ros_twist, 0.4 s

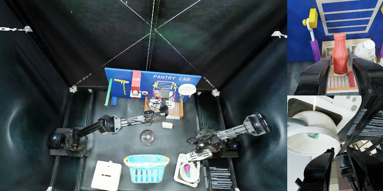R -157 -329 120, -48 -16 -86, 21 -98 6, 21. L 262 -91 246, 85 -7 -52, -9 -100 -2, 28. Camera -231 66 1244, 45 -4 -89, 1 -100 5

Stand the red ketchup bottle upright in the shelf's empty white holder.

right_twist: {linear: {x: 0.000, y: 0.000, z: 0.000}, angular: {x: 0.00, y: 0.00, z: 0.00}}
right_gripper: {position: 0.022}
left_twist: {linear: {x: 0.018, y: 0.007, z: -0.001}, angular: {x: 0.00, y: -0.01, z: 0.03}}
left_gripper: {position: 0.000}
